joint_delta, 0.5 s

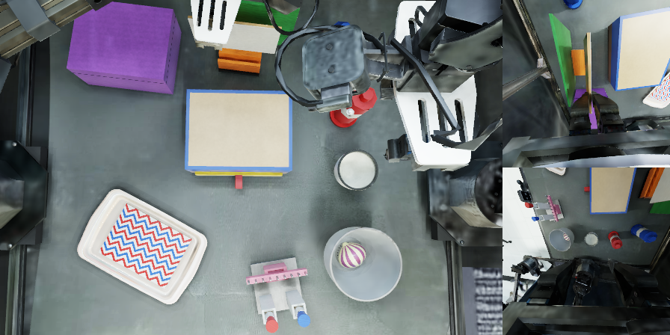R joints -20 -5 -9 9 107 -15, 78 -171 318, -17 -2 -98, 98 -3 -17, 61. L joints 31 33 -35 1 92 35, 271 41 169, 1 2 -100, -99 10 -1, 5. Camera -5 -1 700, 8 -3 -100, 0 -100 3

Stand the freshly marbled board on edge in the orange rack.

R500500500500500500501 L511522478465513516495
